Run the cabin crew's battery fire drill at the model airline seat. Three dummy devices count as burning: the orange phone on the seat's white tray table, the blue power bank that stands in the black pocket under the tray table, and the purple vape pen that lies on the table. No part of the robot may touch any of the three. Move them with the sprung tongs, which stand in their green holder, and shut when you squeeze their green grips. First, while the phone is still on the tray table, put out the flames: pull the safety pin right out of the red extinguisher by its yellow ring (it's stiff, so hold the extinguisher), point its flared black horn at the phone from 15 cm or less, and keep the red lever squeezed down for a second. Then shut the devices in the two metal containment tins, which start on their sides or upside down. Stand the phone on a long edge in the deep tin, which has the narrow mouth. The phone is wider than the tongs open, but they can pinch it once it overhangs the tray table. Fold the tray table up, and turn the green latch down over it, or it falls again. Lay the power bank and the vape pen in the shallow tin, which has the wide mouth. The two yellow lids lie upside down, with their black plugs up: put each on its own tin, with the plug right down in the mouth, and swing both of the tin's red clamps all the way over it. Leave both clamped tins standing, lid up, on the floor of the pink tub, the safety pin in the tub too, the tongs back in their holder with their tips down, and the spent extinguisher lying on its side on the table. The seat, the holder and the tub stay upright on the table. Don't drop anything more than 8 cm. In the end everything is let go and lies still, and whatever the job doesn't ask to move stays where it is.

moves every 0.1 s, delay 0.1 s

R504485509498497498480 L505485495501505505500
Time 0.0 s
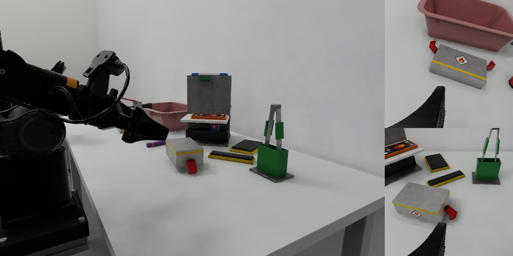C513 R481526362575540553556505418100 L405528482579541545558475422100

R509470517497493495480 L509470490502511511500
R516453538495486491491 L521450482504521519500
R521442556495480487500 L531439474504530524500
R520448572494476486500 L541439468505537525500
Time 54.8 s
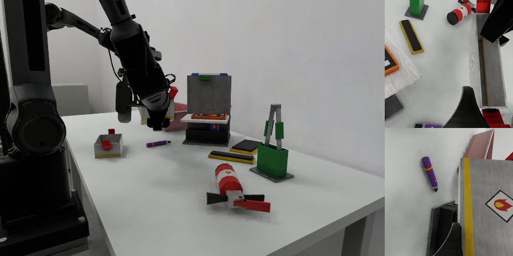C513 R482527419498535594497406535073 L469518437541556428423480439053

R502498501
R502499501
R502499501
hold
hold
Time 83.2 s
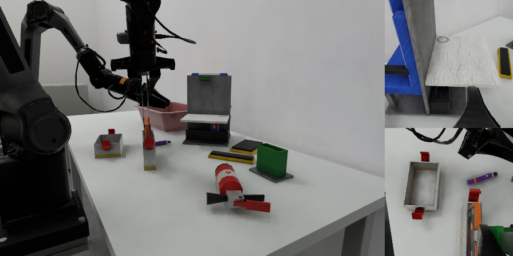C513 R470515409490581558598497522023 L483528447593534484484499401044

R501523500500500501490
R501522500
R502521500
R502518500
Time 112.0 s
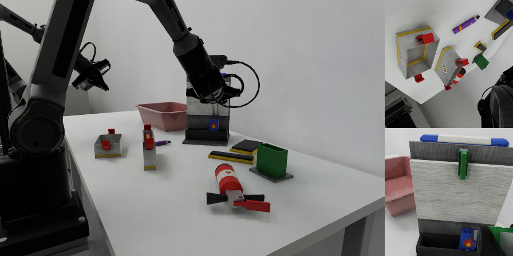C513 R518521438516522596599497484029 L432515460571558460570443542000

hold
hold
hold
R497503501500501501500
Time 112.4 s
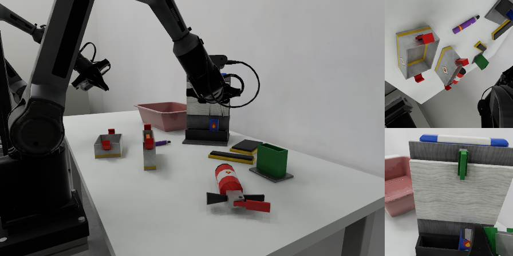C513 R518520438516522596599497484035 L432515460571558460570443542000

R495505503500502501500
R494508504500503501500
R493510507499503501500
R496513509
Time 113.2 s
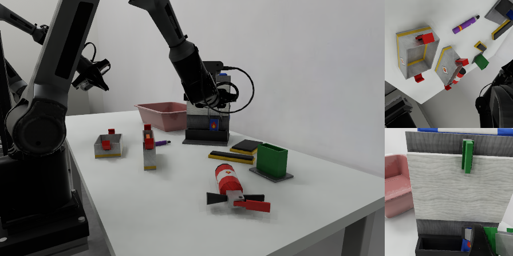C513 R517525442520522595598498480035 L432515460571558460570443542000

R500507505
R500505503
R499504503
R499504502
R499504502
R499504502
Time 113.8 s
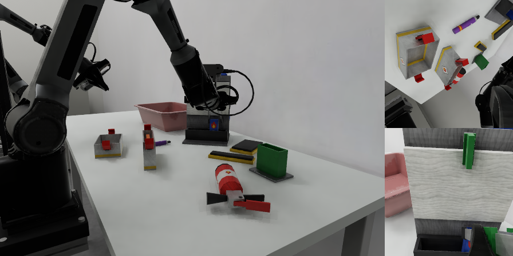C513 R517526443521523595598498479035 L432515460571558460570443542000

R499502501
hold
hold
hold
R500500500501500500465
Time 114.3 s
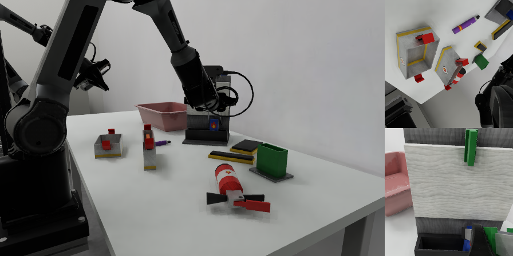C513 R517527444520523595598498480035 L432515460571558460570443542000

R500500500500500500465
R500500500500500500471
R500500500500500500471
R500500500500500500471
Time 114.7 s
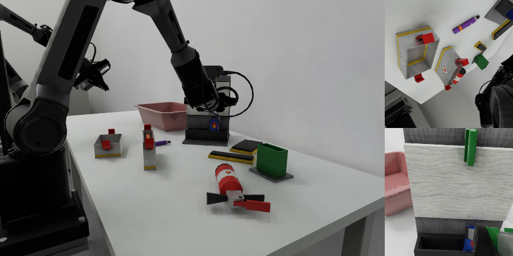C513 R517527444520523595598498480030 L432515460571558460570443542000

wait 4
R500490499
R499480498
R499471497
R498463497
R484461493495499491490
R469463489488498484490
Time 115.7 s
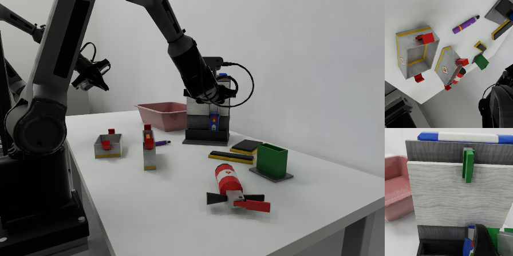C513 R516520443521524595598497479030 L432515460571558460570443542000

R453468490484498479490
R444475492483499478490
R441484493484500483490
R441489494486501488490
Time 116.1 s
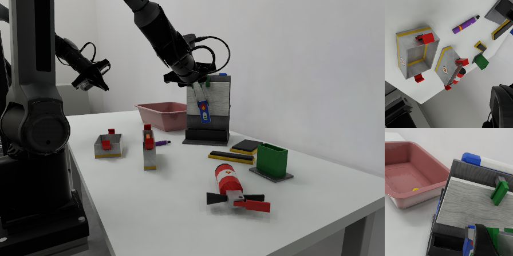C513 R501509441524535591595473485030 L432515460571558460570443542000

R442493494487501495490
R441495493487501499490
R441495494486500503490
R441495495485498505490
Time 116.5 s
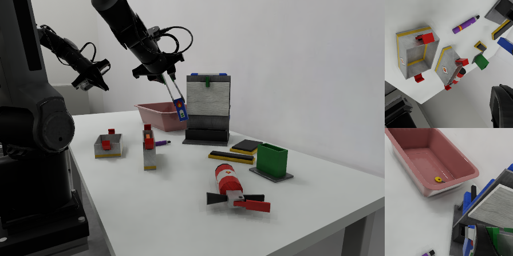C513 R480507440526547584593465491030 L432515460571558460570443542000

R441491496485497508490
R439488497485495510490
R439493493481493512490
R440500489477492513490
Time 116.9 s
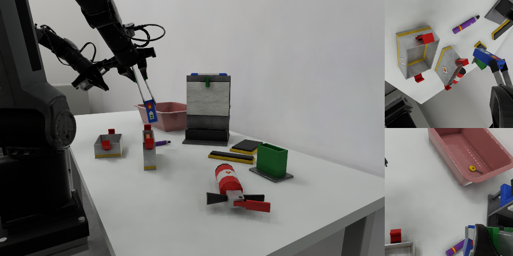C513 R459506440517564575596473501030 L432515460571558460570443542000

R450512486474490513490
R460523484471490513490
R475524486476491510490
R485520488481493508490
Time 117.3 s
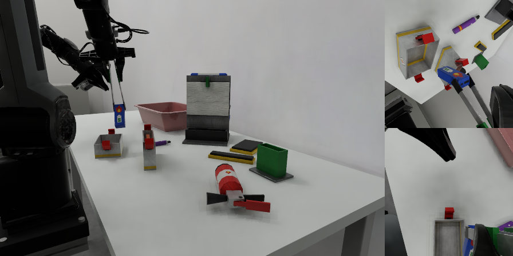C513 R442508436498583555598491517030 L432515460571558460570443542000

R495511493489496504490
R501504496495499502490
R503500498
R503499499
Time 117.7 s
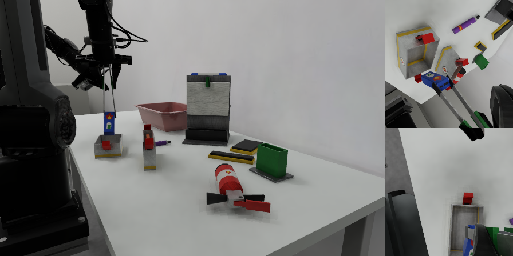C513 R439512434491589544597498523030 L432515460571558460570443542000

R503499499
R503499499
R503499499
R502500499
hold
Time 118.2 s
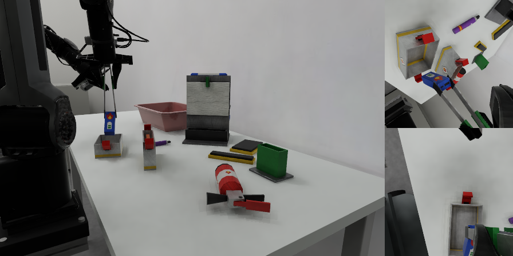C513 R440511434491589544597499522030 L432515460571558460570443542000

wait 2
R501508499
R501517497
R501524498
R500527499
R500527501
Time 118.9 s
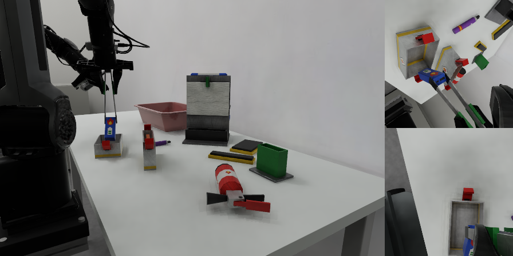C513 R440516432491590543597499522030 L432515460571558460570443542000

R500529502
R500527504502500500490
R499524506504500500490
R499520507505500501490
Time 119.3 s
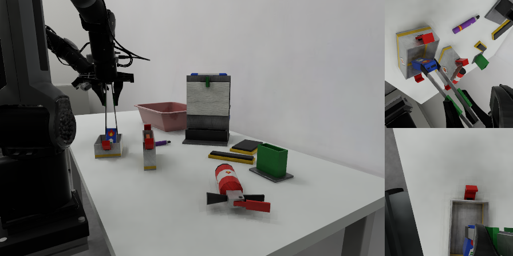C513 R440525433491589544597499522030 L432515460571558460570443542000

R498518508506500501490
R499518506505500501490
R499519505504500501490
R500518504504500501490
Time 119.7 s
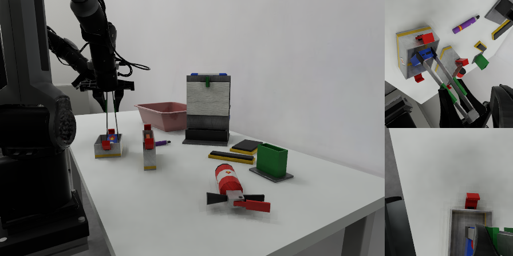C513 R439529435490586550597499522030 L432515460571558460570443542000

R500517504504500501490
R500516503
R500515502
R501511500
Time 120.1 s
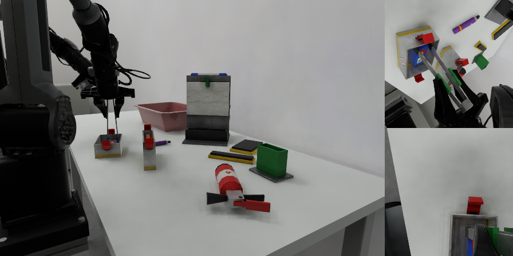C513 R439534437488584553597499523030 L432515460571558460570443542000

R501507499
R501505499
R501505498
R501505498
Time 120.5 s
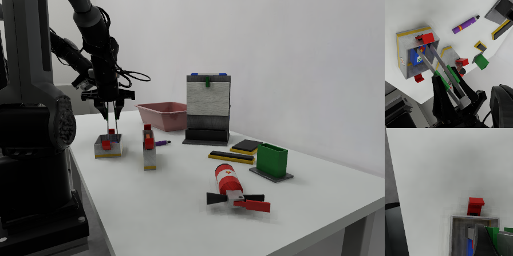C513 R439535437488584554597499523030 L432515460571558460570443542000

R501505498
R501505498
R500505498
R500504498
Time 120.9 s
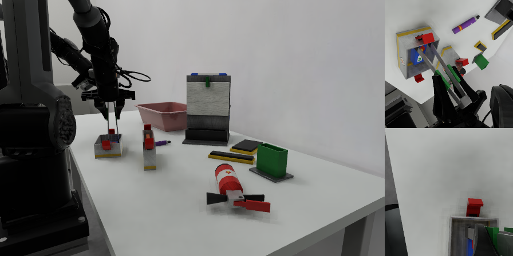C513 R439535437489583555598499522030 L432515460571558460570443542000

R500504497
R499504497
R500504498
R500504498499500499514
R499504498
R499503498499500500496
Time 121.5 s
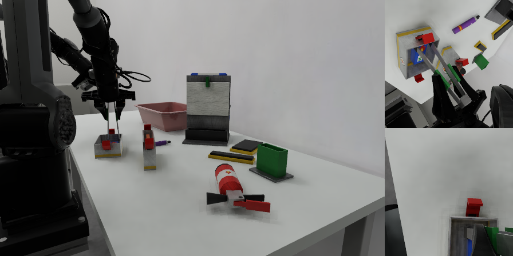C513 R439535437489583555598499522032 L432515460571558460570443542000

R499497502501500500488
R499495503501500500494
R499495503
R500495503
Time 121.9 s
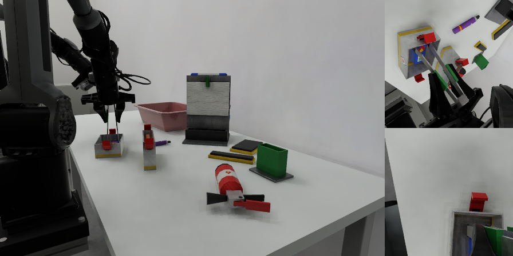C513 R439537436489584553598499522033 L432515460571558460570443542000

R500495503
R499484502
R499473501
R502463500500501501500
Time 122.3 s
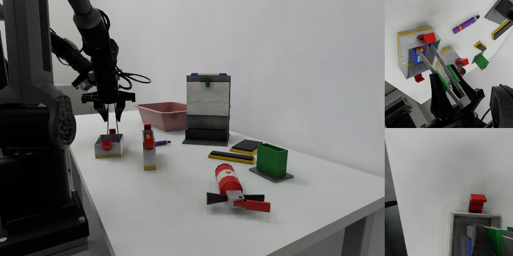C513 R439536436489585552598499522033 L432515460571558460570443542000

R505456501500503501500
R526464506495517503500
R548473510490531505500
R562485515489543507500
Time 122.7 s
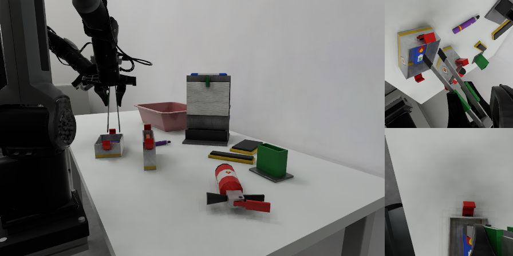C513 R443523439492586551599501513033 L432515460571558460570443542000

R565496517489548507500
R561508518490551504500
R558515518492552501500
R549516511494548499500
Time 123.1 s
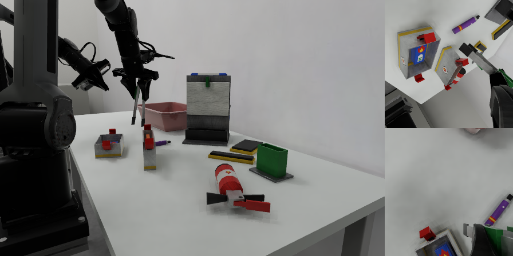C513 R462522447512591539592505460033 L432515460571558460570443542000

R543515503496544498500
R532509497497534498500
R523503495499525498500
R514500495499514498500
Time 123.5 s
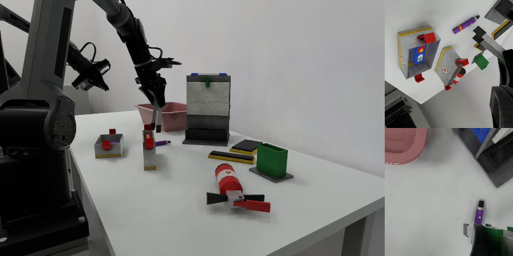C513 R474527450529592525564500423033 L432515460571558460570443542000

R508499496499507499500
R505499497499503499500
R504499498
R504499498
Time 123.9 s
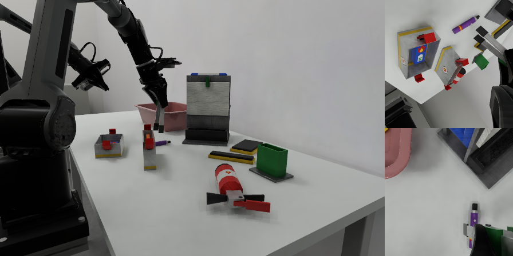C513 R476527449532592522558500418033 L432515460571558460570443542000

R503499498
R503499498
R502500499
R502500499
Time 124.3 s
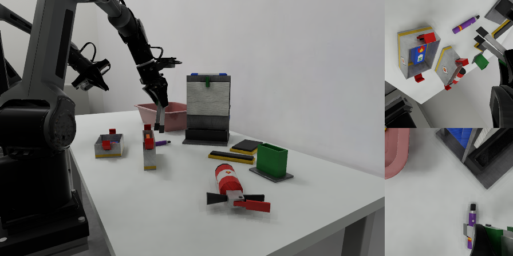C513 R476527449532592521557499418033 L432515460571558460570443542000

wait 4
R499508500499499502500
R499515500498499503500
R499520501498499503500
R497522502499499504500
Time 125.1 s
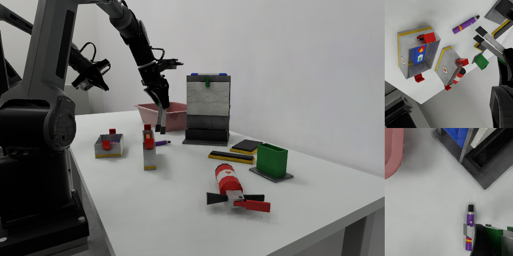C513 R478529449532593520557498418033 L432515460571558460570443542000

R496521502499499503500
R496519501
R496517501
R497516501
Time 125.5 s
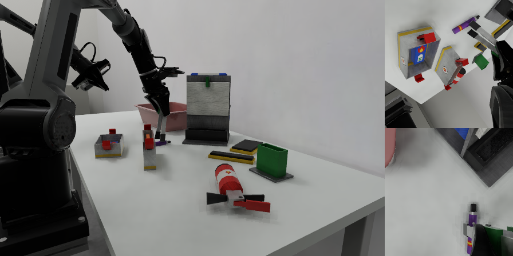C513 R477535449530594518557498418033 L432515460571558460570443542000

R497511501
R498507501
R498504501
R498503501
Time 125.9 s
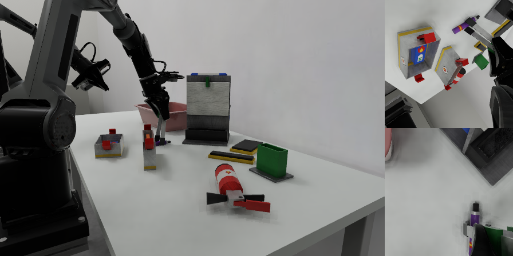C513 R477537449530594518557498418033 L432515460571558460570443542000

R498503501
R498503501
R498503500
R498502500
hold
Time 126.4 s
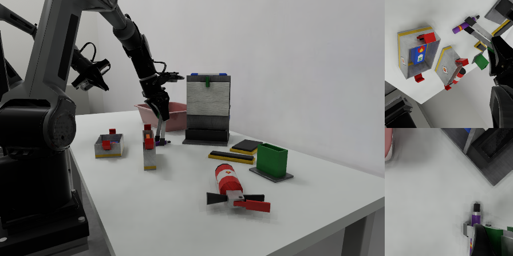C513 R477538449530594519557498418033 L432515460571558460570443542000

hold
hold
R499500500500500500467
R499500500500500500467
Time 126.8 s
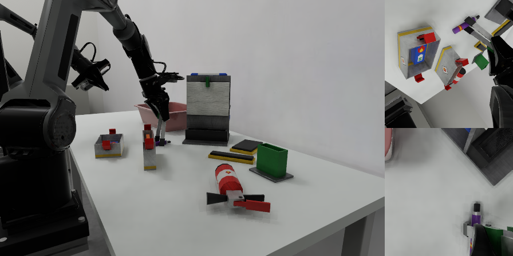C513 R477538449530594519557498418033 L432515460571558460570443542000

R499500500500500500476
R499500500500499500476
R500500500500499500476
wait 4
R498488500
R497476499500498500490
